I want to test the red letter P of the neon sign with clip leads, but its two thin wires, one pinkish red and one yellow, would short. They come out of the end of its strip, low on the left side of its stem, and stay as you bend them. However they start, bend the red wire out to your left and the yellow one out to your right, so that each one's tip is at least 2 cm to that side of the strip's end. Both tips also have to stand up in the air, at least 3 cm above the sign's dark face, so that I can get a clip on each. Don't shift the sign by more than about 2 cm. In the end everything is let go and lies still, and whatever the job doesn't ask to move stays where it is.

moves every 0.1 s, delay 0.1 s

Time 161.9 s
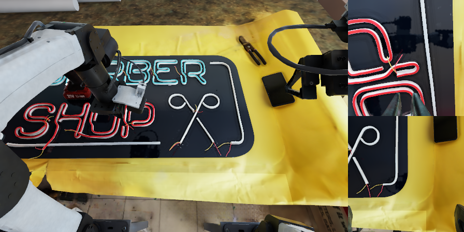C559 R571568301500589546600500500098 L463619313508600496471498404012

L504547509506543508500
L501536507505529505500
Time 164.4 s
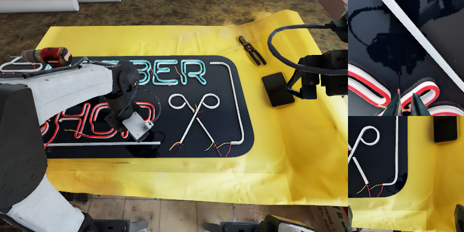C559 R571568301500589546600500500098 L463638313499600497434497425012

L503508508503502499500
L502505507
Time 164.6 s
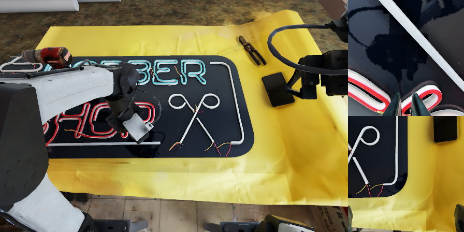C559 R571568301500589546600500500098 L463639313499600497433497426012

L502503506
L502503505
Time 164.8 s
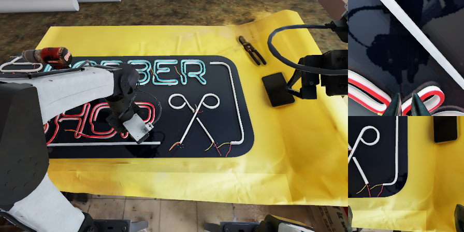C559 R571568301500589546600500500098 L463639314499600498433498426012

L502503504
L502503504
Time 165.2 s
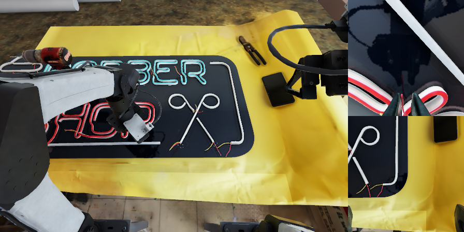C559 R571568301500589546600500500098 L464640314499600499433499426012

hold
hold
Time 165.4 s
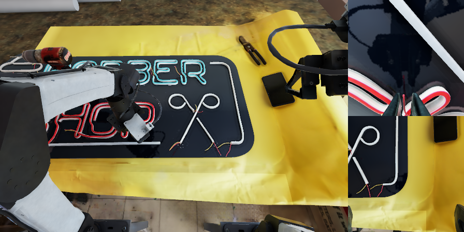C559 R571568301500589546600500500098 L464640315499600500433499426012

hold
hold
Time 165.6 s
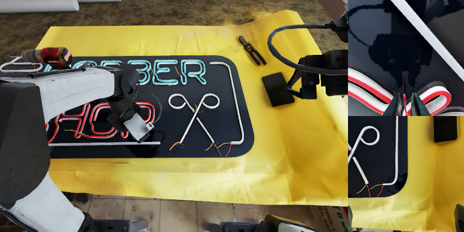C559 R571568301500589546600500500098 L464640315499600500433499426012

L500500500500500500488
L500500500500500500488
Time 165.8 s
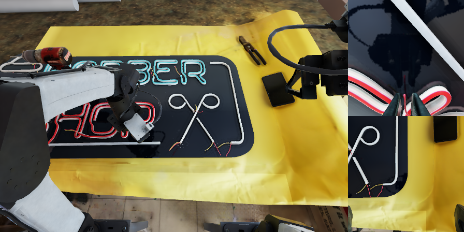C559 R571568301500589546600500500098 L464640315499600500433499426002

hold
hold
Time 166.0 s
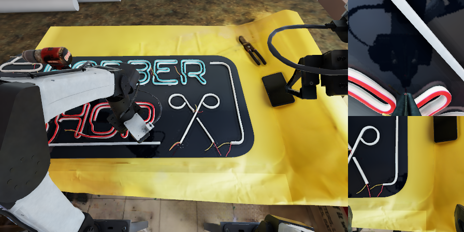C559 R571568301500589546600500500098 L464640315499600500433499426001

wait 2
L500498500497495497500
L500496500495491495500
L499494500493489491500
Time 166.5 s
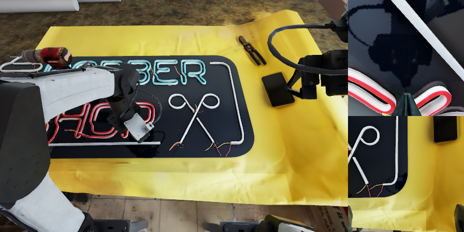C559 R571568301500589546600500500098 L464640315500600499433499426001

L500492500491488488500
L499490502490483486500
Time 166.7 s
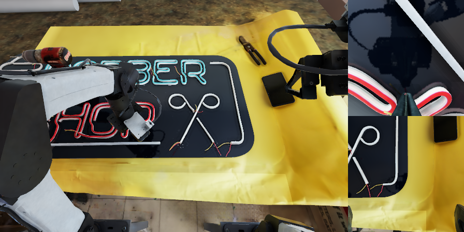C559 R571568301500589546600500500098 L464639315505600496437500423001

L500490502490478486500
L500489504491471486500
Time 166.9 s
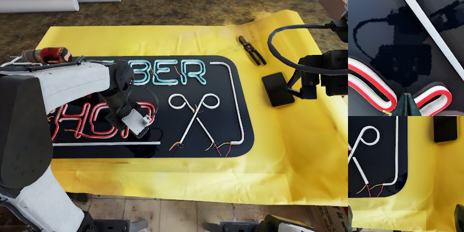C559 R571568301500589546600500500098 L463639316510599493441500419001

L501489505492466486500
L500489508494460487500
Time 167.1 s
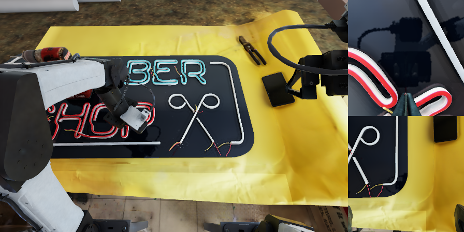C559 R571568301500589546600500500098 L463638316519598491455501411001

L499490511495456488500
L498490514497451489500
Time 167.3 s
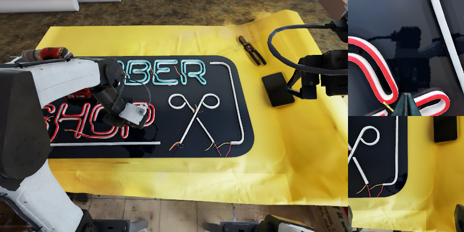C559 R571568301500589546600500500098 L463638317526596492473499404001

L497491516499446490500
L495491515501441491500
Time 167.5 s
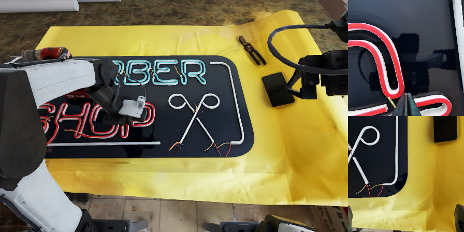C559 R571568301500589546600500500098 L463637319531595498496499400001

L493491517502438492500
L489491519503434493500
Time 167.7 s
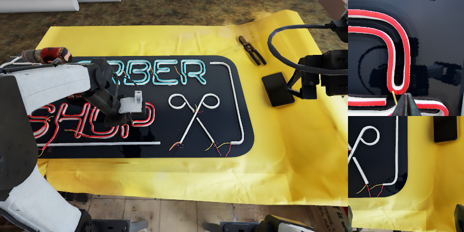C559 R571568301500589546600500500098 L462637319533594506523499403001

L486492522504431494500
L482491522505428496500
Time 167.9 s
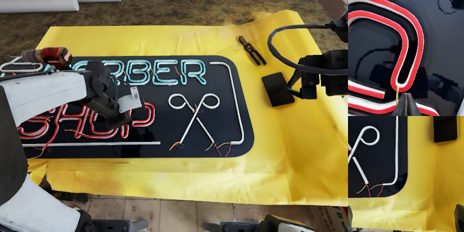C559 R571568301500589546600500500098 L462637320532594513544497410001

L478491522506426498500
L476490521508425500500
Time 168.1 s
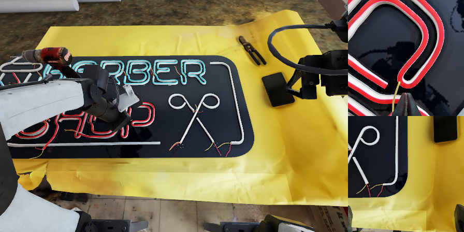C559 R571568301500589546600500500098 L460637320526593524576495435001

L474489520509424501500
L472488516509423502500
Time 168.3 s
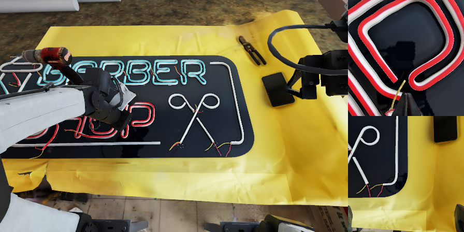C559 R571568301500589546600500500098 L458637322516593532593497463001

L470488510508423502500
L470488503507425503500
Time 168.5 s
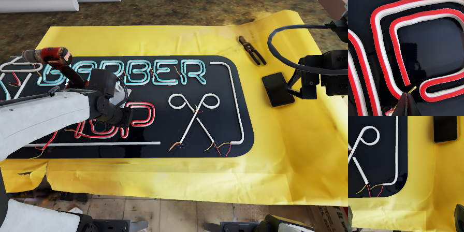C559 R571568301500589546600500500098 L457637324503593537600498496001

L470488497507427503500
L472489493505430504500
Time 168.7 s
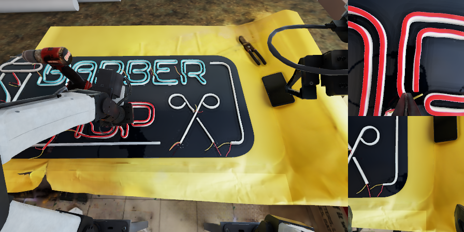C559 R571568301500589546600500500098 L455636324491591540596497527001

L472491489503433505500
L473494486501438507500
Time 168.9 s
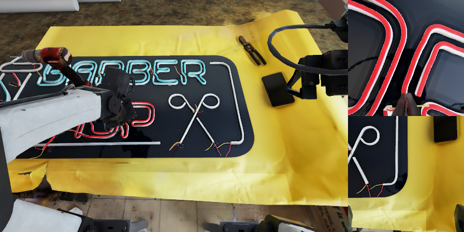C559 R571568301500589546600500500098 L454635324480591536584496555001

L476495483501442507500
L479496482500449507500
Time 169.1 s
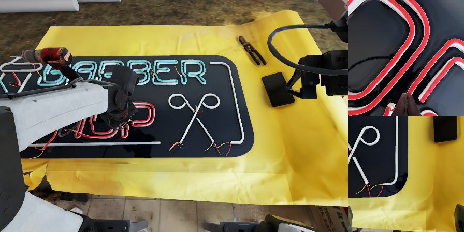C559 R571568301500589546600500500098 L452635324471591529566497575001

L481496481500454507500
L484496482500462506500
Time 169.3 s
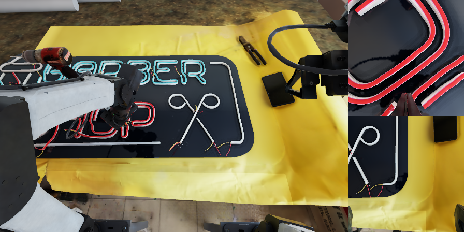C559 R571568301500589546600500500098 L451635322464591522548498588001

L486495484499468506500
L488495485498478506500
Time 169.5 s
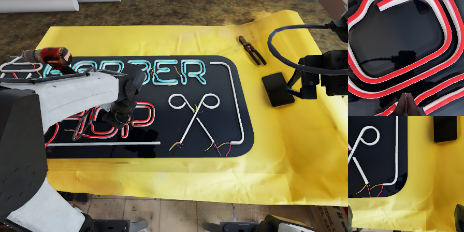C559 R571568301500589546600500500098 L450635321461590517533497594001

L489496487497486506500
L491496488497492505500
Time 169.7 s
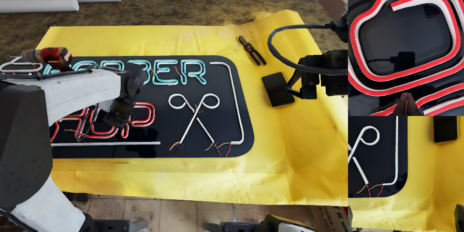C559 R571568301500589546600500500098 L449635321459590514526497597001

L492496490497495505500
L493497492497496504500
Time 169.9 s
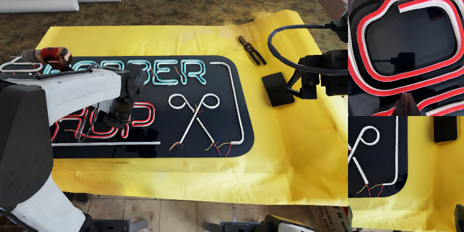C559 R571568301500589546600500500098 L449635320458590513524497597001

L494497493497497504500
L494497495498498503500
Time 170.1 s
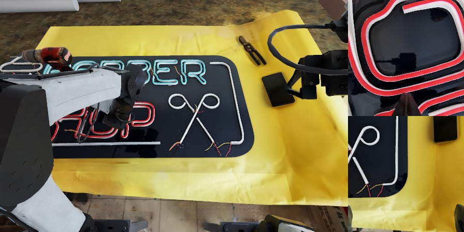C559 R571568301500589546600500500098 L448635319457590511522499598001

L495497497499499503500
L496497499
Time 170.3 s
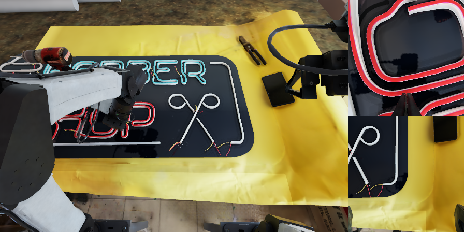C559 R571568301500589546600500500098 L448635318456589509521500598001

L497497500
L498498501
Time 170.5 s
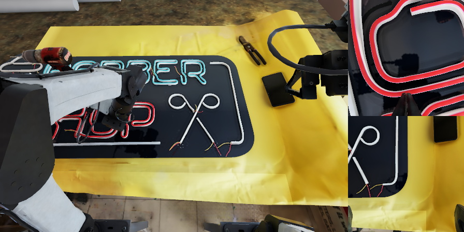C559 R571568301500589546600500500098 L448635318455589509521501598001

L499498502
L499498502
